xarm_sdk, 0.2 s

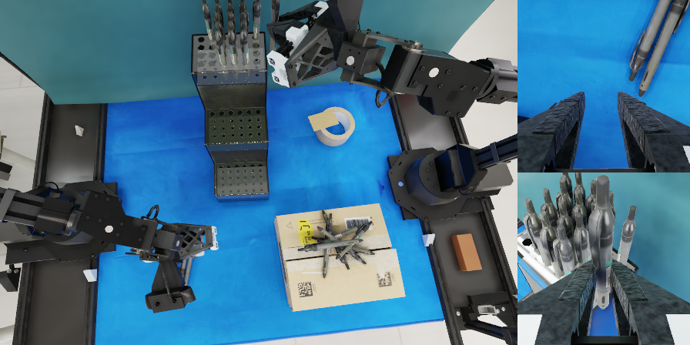R 189 -45 430, 71 61 -34, 65 -76 1, 8. L -108 163 116, -8 -16 -98, -6 99 -15, 22. Camera -146 18 779, 29 -3 -96, -11 -99 0
right.set_servo_cartesian([188.7, -44.7, 430.3, 178.8, -70.2, 41.9])
right.set_gripper_position(118)
left.set_servo_cartesian([-107.5, 162.6, 115.7, -171.1, -5.3, -177.2])
left.set_gripper_position(341)

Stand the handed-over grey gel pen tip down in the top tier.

right.set_servo_cartesian([207.2, -39.3, 429.8, 181.3, -70.0, 40.0])
right.set_gripper_position(0)
left.set_servo_cartesian([-109.6, 185.9, 97.2, -175.6, -3.8, -182.3])
left.set_gripper_position(349)
